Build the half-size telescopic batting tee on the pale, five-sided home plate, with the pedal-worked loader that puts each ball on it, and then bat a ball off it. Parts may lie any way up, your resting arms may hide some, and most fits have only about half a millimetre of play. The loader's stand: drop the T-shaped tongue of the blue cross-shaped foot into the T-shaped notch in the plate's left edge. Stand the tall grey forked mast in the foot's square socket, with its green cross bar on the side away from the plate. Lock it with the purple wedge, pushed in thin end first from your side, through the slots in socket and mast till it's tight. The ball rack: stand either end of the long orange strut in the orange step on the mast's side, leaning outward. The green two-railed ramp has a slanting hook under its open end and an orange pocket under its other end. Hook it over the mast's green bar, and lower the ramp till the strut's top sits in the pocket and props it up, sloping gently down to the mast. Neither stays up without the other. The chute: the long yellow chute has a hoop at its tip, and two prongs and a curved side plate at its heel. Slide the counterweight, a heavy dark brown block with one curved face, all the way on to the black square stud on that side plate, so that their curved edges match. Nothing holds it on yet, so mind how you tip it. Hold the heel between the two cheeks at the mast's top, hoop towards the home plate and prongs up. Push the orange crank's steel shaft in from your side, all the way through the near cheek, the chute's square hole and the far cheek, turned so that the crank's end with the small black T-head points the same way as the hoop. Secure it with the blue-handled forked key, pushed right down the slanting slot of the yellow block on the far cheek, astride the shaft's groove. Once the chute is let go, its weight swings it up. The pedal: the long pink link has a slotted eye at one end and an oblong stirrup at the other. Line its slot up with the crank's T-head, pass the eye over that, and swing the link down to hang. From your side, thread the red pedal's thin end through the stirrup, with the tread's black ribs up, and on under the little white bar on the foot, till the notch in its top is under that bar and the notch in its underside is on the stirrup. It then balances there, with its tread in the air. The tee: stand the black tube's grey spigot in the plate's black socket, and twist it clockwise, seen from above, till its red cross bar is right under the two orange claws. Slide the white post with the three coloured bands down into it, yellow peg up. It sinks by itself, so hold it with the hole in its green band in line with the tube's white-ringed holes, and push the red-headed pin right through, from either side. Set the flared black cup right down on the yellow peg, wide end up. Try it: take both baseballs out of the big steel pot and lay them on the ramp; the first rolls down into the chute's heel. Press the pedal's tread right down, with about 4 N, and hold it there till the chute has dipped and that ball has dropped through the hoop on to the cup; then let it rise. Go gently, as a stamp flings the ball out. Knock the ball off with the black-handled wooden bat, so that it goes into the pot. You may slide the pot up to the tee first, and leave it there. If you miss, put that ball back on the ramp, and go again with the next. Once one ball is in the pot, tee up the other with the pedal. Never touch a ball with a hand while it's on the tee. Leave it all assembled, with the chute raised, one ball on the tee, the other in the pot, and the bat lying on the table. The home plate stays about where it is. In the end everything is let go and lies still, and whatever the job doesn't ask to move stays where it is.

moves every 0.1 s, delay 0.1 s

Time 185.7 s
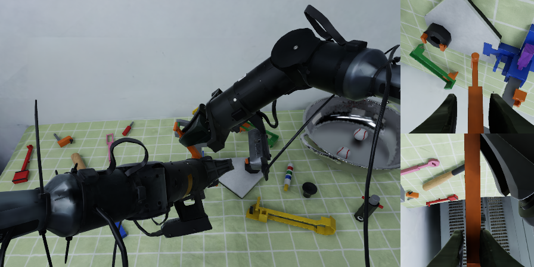C545 R487584329423564502492494401010 L498606327534571562409541503016

L500500500500500500491
L500500500500500500491
L500500500500500500491
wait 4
R500500500500500500514
R500500500500500500510
R500500500500500500506
hold
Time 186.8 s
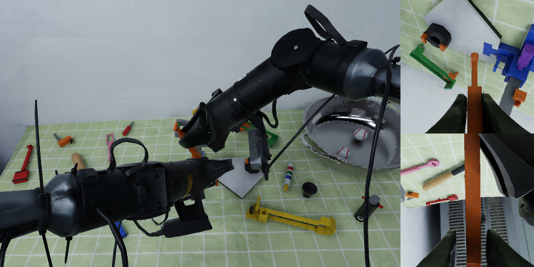C545 R487584329423564502492494401019 L498606327534571562409541503010

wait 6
R507495500
R514489500
R519485499
R521481498
R515486498
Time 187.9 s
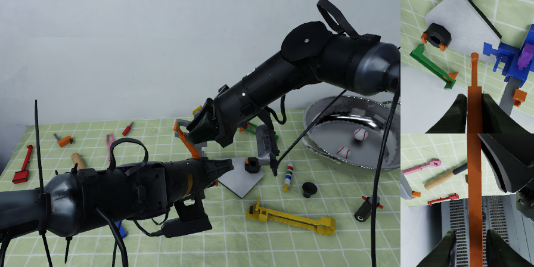C545 R491581330423563502492493401019 L498606327534571562409541503010

R508492498
R504497498
R502499499
R502499499
R502499499
R502499499
hold
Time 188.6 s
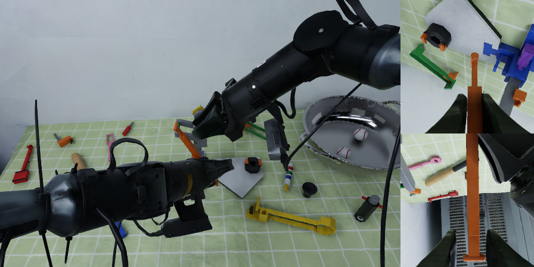C545 R493579329423563502492493401019 L498606327534571562409541503010

hold
hold
hold
R504504506503501498500
R509508512505502496500
R516514522510503492500
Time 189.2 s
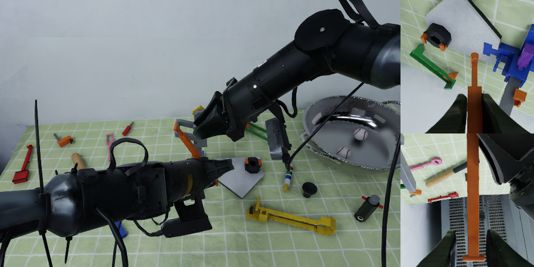C545 R494579330424564502492494400019 L498606327534571562409541503010

R521519530514504489500
R519518530514504490500
R520519532514504490500
R522521533515503488500
R520520529513503489500
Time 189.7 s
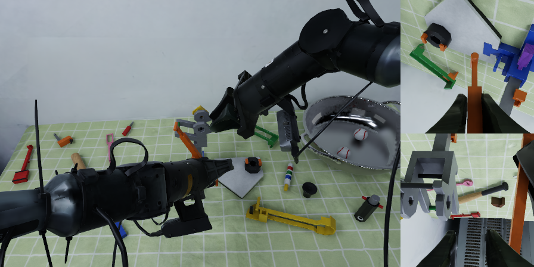C545 R502583339433572517489513401019 L498606327534571562409541503010

R522522530513502488540
R525523533514502487540
R522520528512501489527
R524519530513501488508
R526518532515500486500
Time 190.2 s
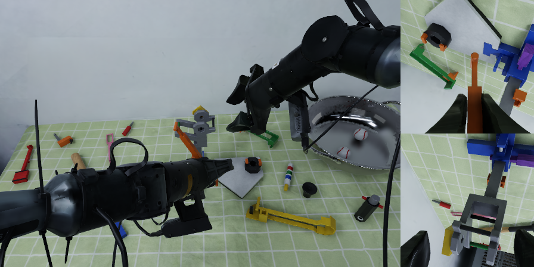C545 R511588350445577532490532406059 L498606327534571562409541503010

R521516526512500488500
R524516528513499487500
R526515531515499485500
R520513525512499488500
R522512527513498487500
